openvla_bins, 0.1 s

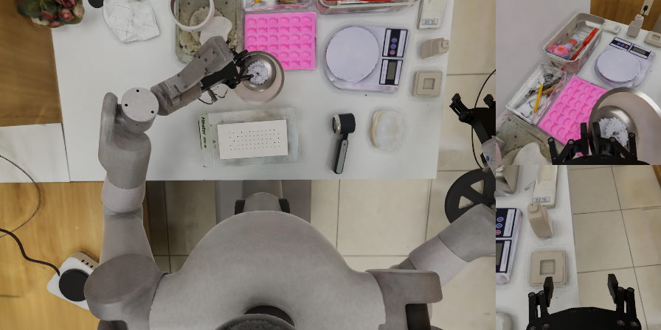R 553 -159 708, 5 -83 56, 100 4 -4, 70. L -9 -231 619, 72 -54 43, 55 83 12, 7. Camera 863, -5 19 -98

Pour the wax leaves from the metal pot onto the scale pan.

128 128 128 128 128 128 255 128 128 128 128 128 128 0
